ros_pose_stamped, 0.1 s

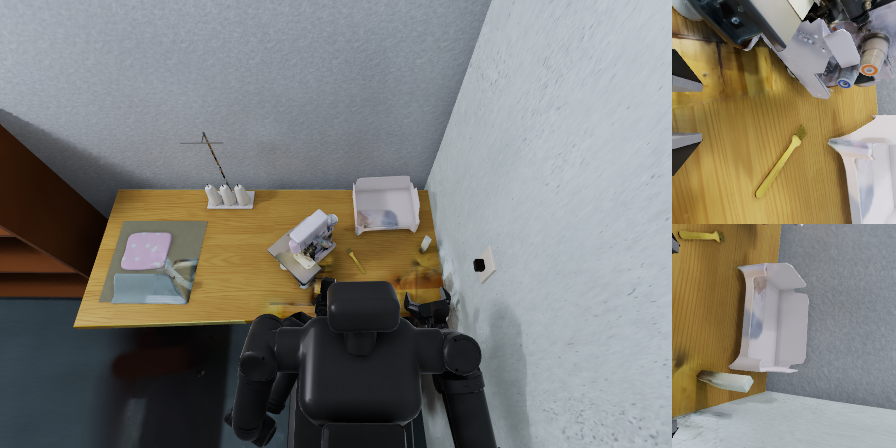R 253 -229 158, 95 14 -29, 16 -99 2, 107. L 275 75 53, 73 -13 -67, -17 -98 0, 32. Camera -155 39 1379, 47 2 -88, 1 -100 -1
right_pose: {position: {x: 0.2532, y: -0.2290, z: 0.1584}, orientation: {x: -0.800, y: -0.070, z: -0.595, w: 0.037}}
right_gripper: {position: 0.1066}
left_pose: {position: {x: 0.2747, y: 0.0754, z: 0.0529}, orientation: {x: 0.909, y: -0.081, z: 0.407, w: 0.034}}
left_gripper: {position: 0.0321}

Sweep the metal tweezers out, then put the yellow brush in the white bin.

left_pose: {position: {x: 0.2871, y: 0.0654, z: 0.0530}, orientation: {x: 0.911, y: -0.064, z: 0.407, w: 0.028}}
left_gripper: {position: 0.0317}
